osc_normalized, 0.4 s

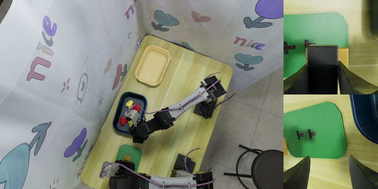R 289 137 141, 56 39 -73, -9 -85 -53, 46. L 294 284 155, 59 -18 -79, 7 -96 27, 31. Camera 234 183 1348, 9 -22 -97, -93 -38 0

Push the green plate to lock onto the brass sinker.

[0.000, 0.174, -0.310, -0.346, 0.125, 0.199, 0.14, -0.048, 0.053, -0.356, 0.155, -0.002, 0.020, 1.00]
